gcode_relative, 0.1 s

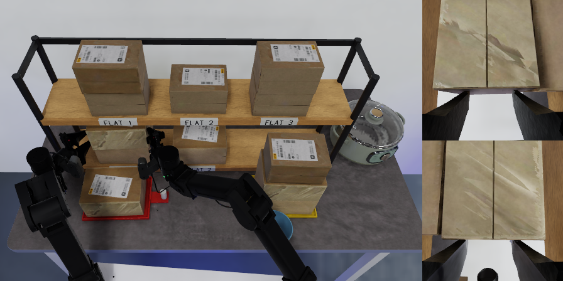R 468 182 178, 86 50 -6, 7 0 100, 51. L 451 393 178, 87 -49 -6, -7 0 -100, 48. Camera -246 -16 1084, 61 -1 -79, 2 -100 2

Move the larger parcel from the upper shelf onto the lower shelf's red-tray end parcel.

T1 G91 G1 X2.2 Y-2.5 Z-1.9 A-0.2 B0.2 C-1.1 S49.7
T2 G91 G1 X2.3 Y5.8 Z-1.3 A0.0 B0.1 C2.0 S49.4
